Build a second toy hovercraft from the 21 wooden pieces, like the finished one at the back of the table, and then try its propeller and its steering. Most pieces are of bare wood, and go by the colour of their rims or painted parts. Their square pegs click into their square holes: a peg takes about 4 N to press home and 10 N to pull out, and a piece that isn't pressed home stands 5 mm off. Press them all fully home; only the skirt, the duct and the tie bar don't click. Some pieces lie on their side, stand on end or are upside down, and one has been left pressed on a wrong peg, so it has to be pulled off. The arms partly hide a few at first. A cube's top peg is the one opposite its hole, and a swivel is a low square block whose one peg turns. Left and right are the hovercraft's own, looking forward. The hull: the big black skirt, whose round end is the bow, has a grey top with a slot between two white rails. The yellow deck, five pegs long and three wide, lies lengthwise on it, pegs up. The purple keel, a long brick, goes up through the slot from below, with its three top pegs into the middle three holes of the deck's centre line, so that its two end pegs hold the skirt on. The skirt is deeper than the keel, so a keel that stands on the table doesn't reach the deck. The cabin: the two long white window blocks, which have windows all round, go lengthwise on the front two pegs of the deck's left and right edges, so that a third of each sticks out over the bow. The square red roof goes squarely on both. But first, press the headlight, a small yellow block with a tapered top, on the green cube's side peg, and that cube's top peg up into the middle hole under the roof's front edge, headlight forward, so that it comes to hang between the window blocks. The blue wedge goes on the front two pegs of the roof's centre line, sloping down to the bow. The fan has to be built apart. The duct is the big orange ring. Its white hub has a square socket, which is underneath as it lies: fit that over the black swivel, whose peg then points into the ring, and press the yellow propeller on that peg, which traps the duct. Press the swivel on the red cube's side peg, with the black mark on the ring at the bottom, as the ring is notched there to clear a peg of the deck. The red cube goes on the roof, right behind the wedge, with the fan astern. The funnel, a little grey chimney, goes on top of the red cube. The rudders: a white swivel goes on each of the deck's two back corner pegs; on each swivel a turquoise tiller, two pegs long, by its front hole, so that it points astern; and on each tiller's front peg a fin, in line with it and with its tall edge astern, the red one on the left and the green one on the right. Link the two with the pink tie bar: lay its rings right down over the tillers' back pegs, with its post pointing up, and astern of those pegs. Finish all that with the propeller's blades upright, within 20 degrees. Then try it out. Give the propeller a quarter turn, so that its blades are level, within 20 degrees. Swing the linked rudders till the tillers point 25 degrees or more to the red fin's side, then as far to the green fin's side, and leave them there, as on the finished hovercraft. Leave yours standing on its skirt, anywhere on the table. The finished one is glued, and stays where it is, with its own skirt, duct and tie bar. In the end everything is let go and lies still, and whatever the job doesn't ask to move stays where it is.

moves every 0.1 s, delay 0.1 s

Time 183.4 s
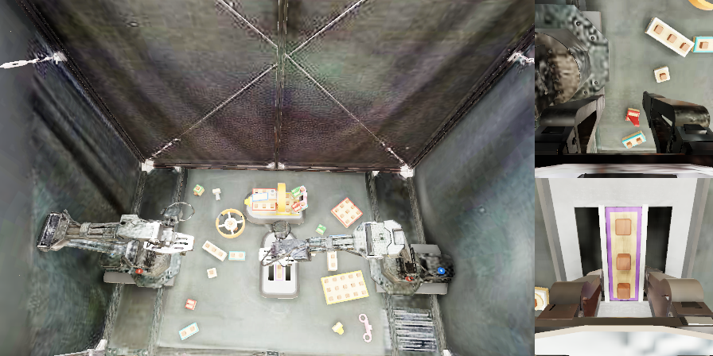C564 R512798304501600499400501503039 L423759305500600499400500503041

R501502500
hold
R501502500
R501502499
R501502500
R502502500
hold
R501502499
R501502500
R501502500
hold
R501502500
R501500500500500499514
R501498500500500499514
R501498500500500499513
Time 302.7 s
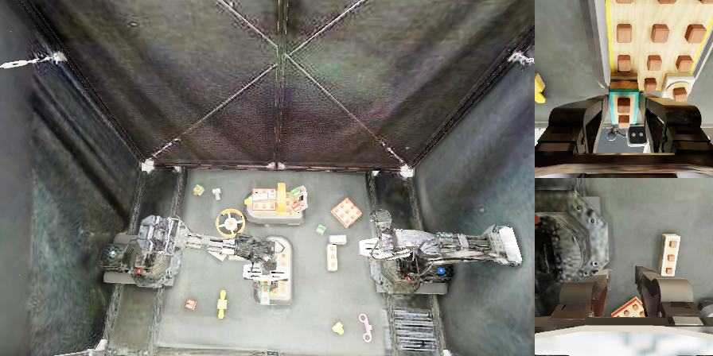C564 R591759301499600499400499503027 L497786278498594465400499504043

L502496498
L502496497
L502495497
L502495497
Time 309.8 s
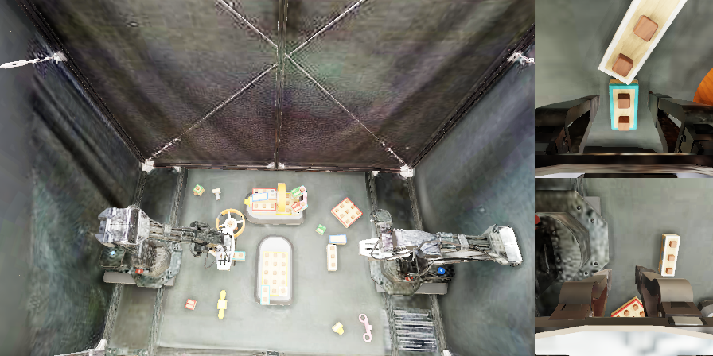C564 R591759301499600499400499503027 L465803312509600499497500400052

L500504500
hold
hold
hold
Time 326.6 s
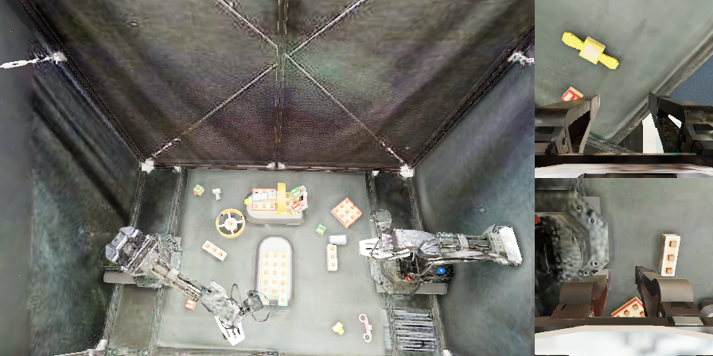C564 R591759301499600499400499503027 L458778252478597496457493590052

L465504499499514503500
L461505502498517503500
L468505503499514503500
L466505503499514503500
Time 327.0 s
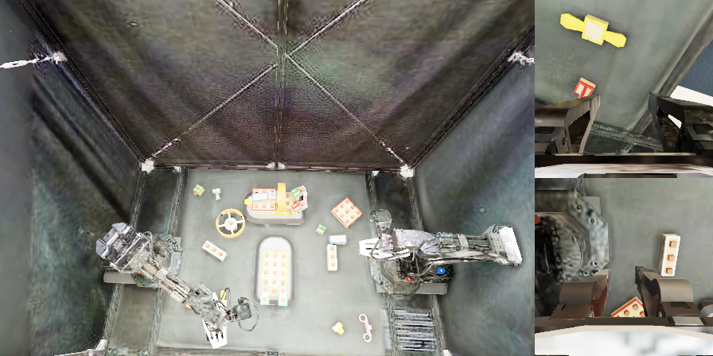C564 R591759301499600499400499503027 L447779252475597498474495596052

L462507506499516504500
L468506505499513503500
L467506507499514503500
L463507510499517504500
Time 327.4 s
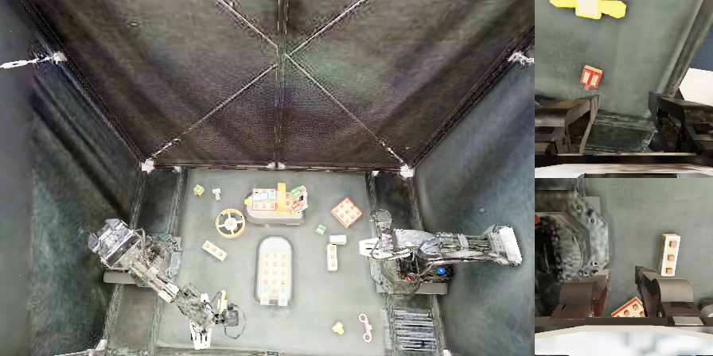C564 R591759301499600499400499503027 L438780253473596501491497600052

L469507508500514504500
L469507509500513504500
L471508510500512504500
L470508511500512504500
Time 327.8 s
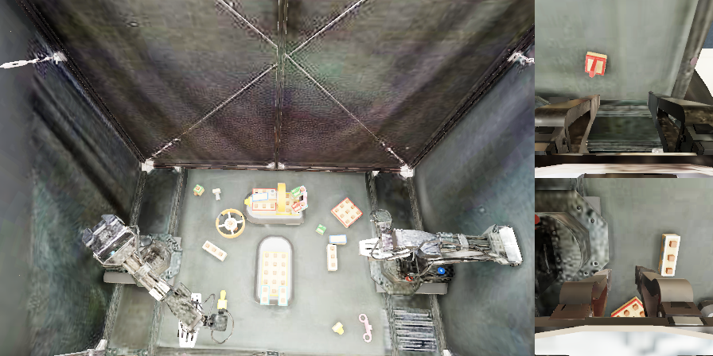C564 R591759301499600499400499503027 L428781255470595504509498600052

L477506508500509503500
L482507508500507502500
L484509508500506502500
L485510507501505502500
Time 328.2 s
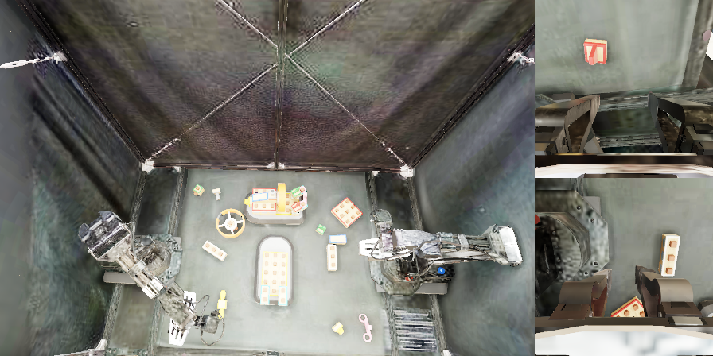C564 R591759301499600499400499503027 L422783257469595506518500598052

L486509506501504503500
L488508506501504502500
L489508506501504502500
L488508505501504502500
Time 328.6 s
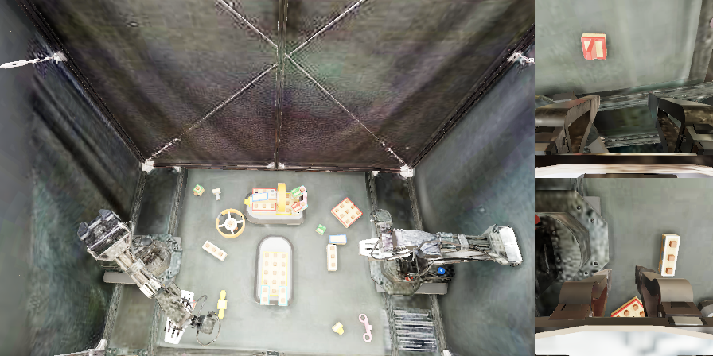C564 R591759301499600499400499503027 L419784258468595507523501597052

L489508506501504502500
L491507505
L493505504
L494504504
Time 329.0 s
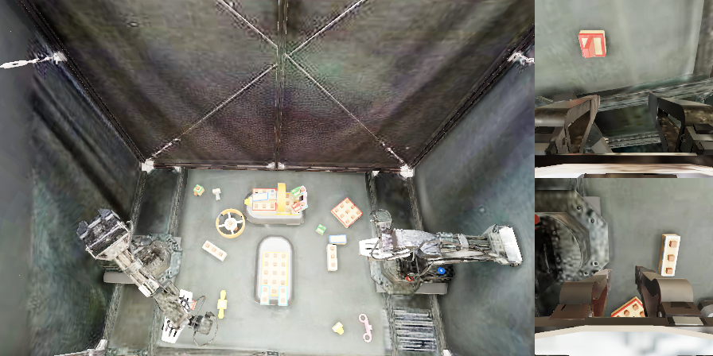C564 R591759301499600499400499503027 L418785259468595507526501597052

L495504503
L495504503
L495504503
L496503502
L497503501
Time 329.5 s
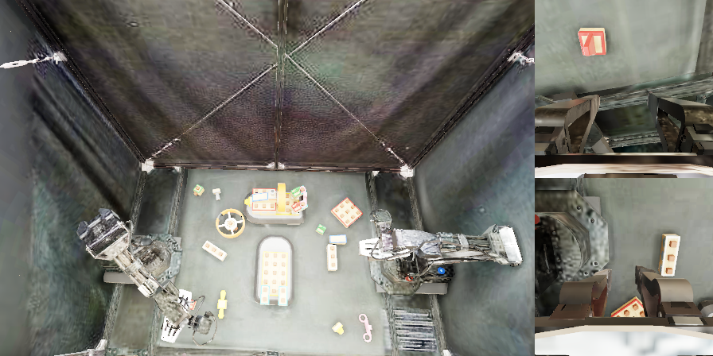C564 R591759301499600499400499503027 L417786259468594508526501596052

L498502501
hold
hold
hold
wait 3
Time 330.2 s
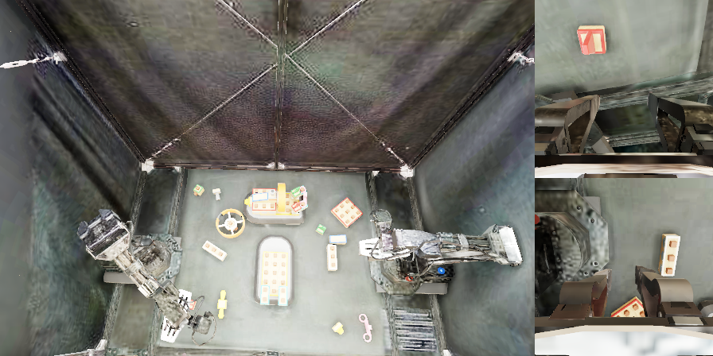C564 R591759301499600499400499503027 L417786260467594508526501596052

hold
L503501502
L505502503
L507503504
L508503504
L509503505
L510503505
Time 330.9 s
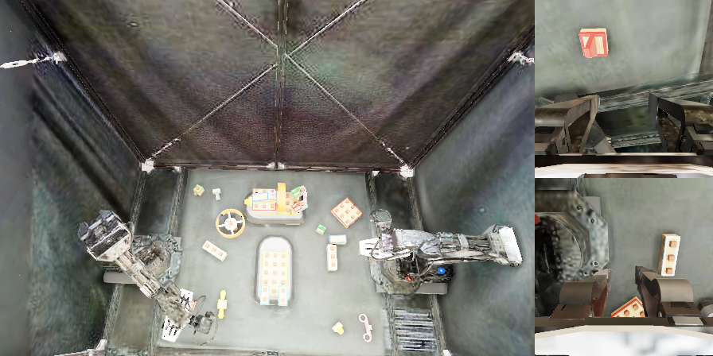C564 R591759301499600499400499503027 L418787260467594509527501596052

L510503505
L509503504
L509503504
L510503505
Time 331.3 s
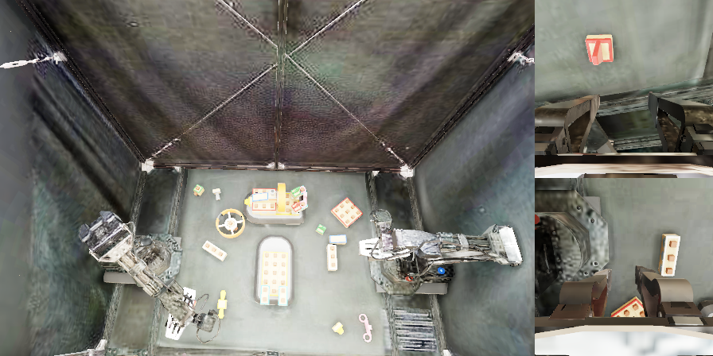C564 R591759301499600499400499503027 L420788262467594509527500596052

L511503505
L510502504
L510502503
L510502503
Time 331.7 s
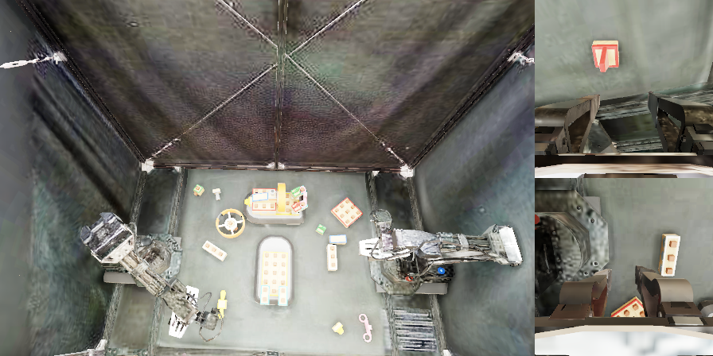C564 R591759301499600499400499503027 L421789263466594509527500596052

L512502503
L511501503
L511501503
L512501502
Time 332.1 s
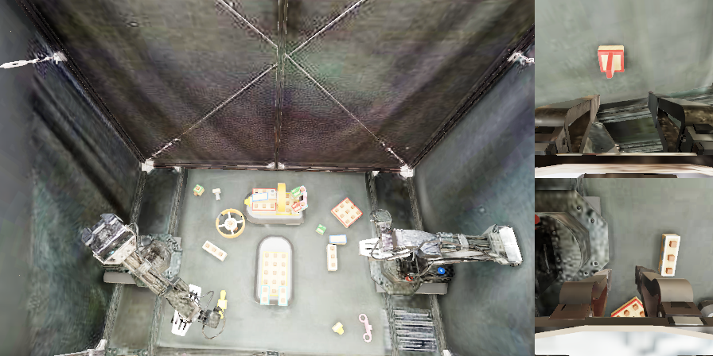C564 R591759301499600499400499503027 L423791264466594509527500596052

L513502503
L512501502
L512501502
L513501502
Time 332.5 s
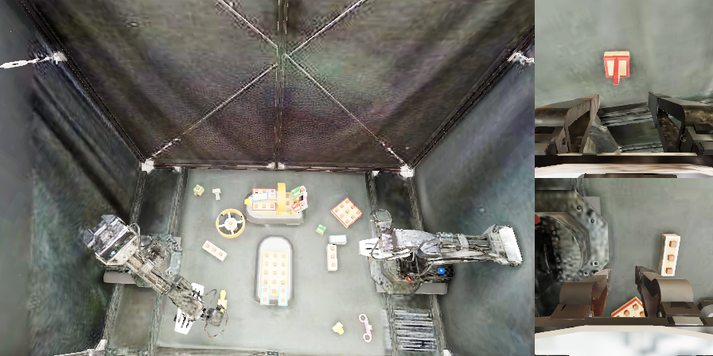C564 R591759301499600499400499503027 L425792266466593510527500596052

L514501502
L513501502499500499500
L509502500
L507504500
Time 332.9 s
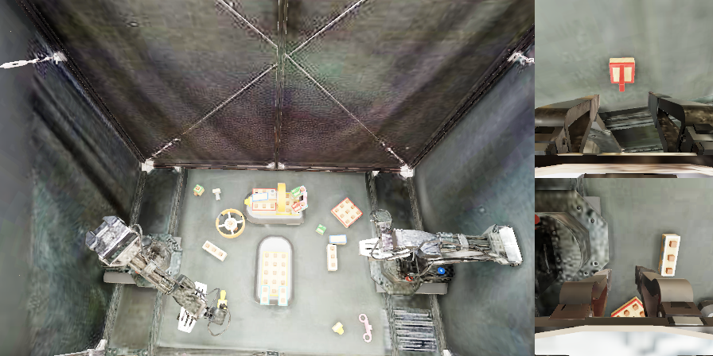C564 R591759301499600499400499503027 L427793267465593510528500596052

L506504500
L505504500
L503506501
L502505501
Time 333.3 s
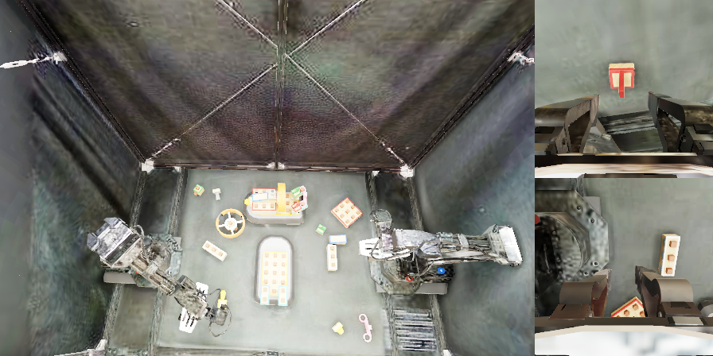C564 R591759301499600499400499503027 L428795266466594509528501596052

L501506502
L501507502
L501506502
L501506501
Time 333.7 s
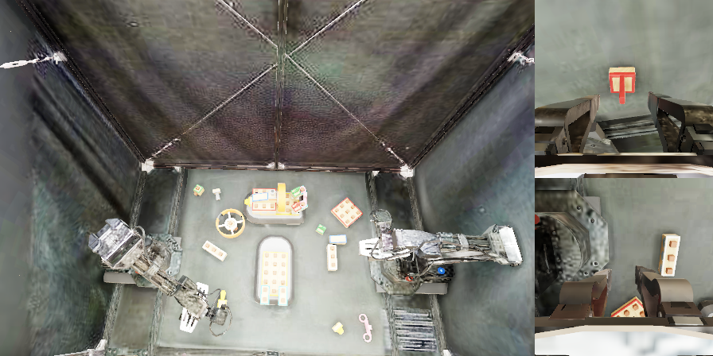C564 R591759301499600499400499503027 L428797266467594509528500596052

L500507501
L500506502
L500506501
L500507502
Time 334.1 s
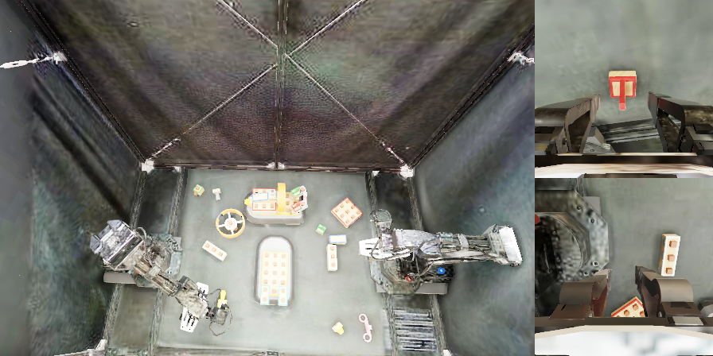C564 R591759301499600499400499503027 L427799267467594509527500596052

L501506501
L500507502
L499507501
L500506501
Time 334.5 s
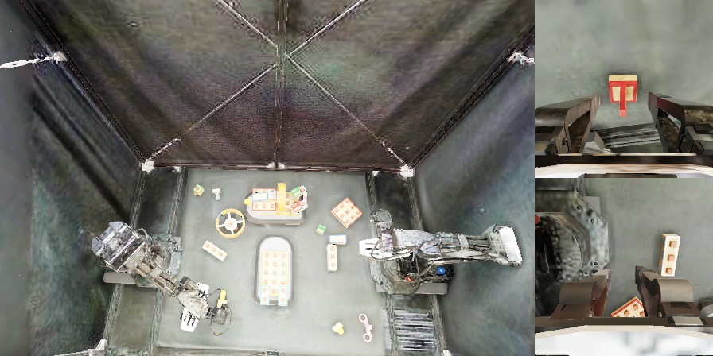C564 R591759301499600499400499503027 L427801267467594509527500596052

L499506501
L500507502
L500506502
L500503501
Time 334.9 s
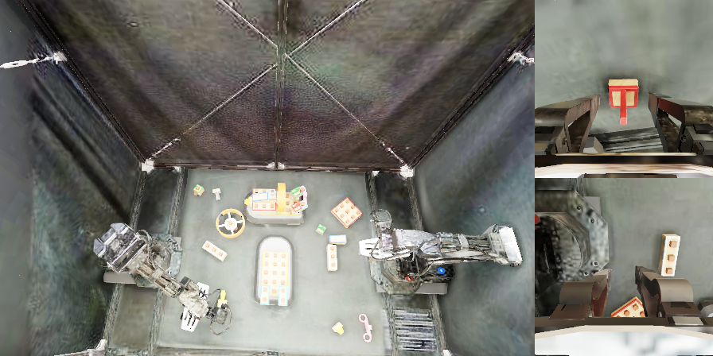C564 R591759301499600499400499503027 L427803267467594509527500596052

hold
hold
hold
L501500501500500500460
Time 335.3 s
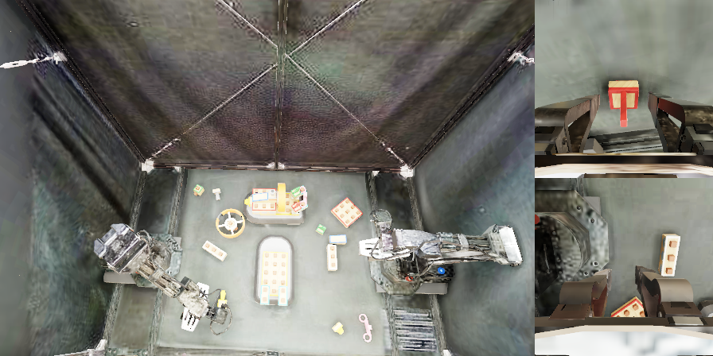C564 R591759301499600499400499503027 L427804267467594509527500596052

L501500500500500500460
L500500500500500500460
L501500500500500500470
L501500500500500500470
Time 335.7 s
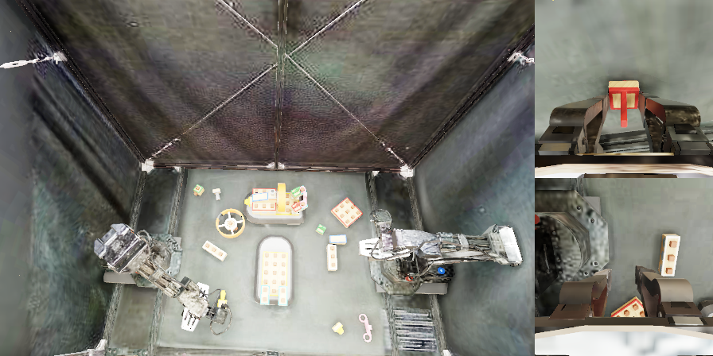C564 R591759301499600499400499503027 L427804267467594509527500596030

L500500500500500500470
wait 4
L504484500500502500490
L507467499499504499490
L522466495497511497490
L535474493495516496490
